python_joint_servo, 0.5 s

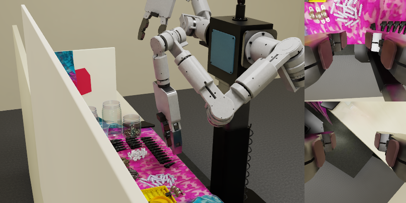R joints 101 37 111 99 -53 96 -23, 256 -522 408, 30 -3 -95, 61 -76 22, 101. L joints -144 -85 130 -97 -62 133 -69, 440 273 130, -18 -4 -98, -3 -100 5, 54. Camera 1044 1641 870, -33 -88 -34, -94 35 0
right.servo_j([1.771, 0.638, 1.935, 1.732, -0.932, 1.674, -0.396])
right.gripper.move(0.101)
left.servo_j([-2.520, -1.491, 2.275, -1.695, -1.087, 2.326, -1.210])
left.gripper.move(0.054)

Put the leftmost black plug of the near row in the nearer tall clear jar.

left.servo_j([-2.420, -1.610, 2.329, -1.575, -0.945, 2.197, -1.519])
left.gripper.move(0.051)
